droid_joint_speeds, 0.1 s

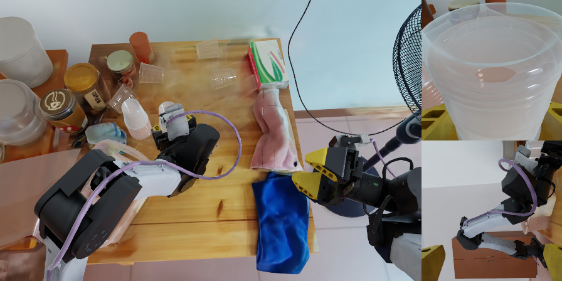R joints -3 73 20 57 -75 97, 259 -161 224, 30 95 2, -4 3 -100, 87. L joints -39 124 62 21 -56 -35, 447 129 46, 85 39 -37, 41 -91 -1, 61. Camera 45 10 795, 43 1 -90, 3 -100 0

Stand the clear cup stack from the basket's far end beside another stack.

[0.00, 0.00, 0.00, 0.00, 0.00, 0.00, 0.07, 0.00, -0.01, 0.02, -0.05, 0.00, -0.02, 0.40]
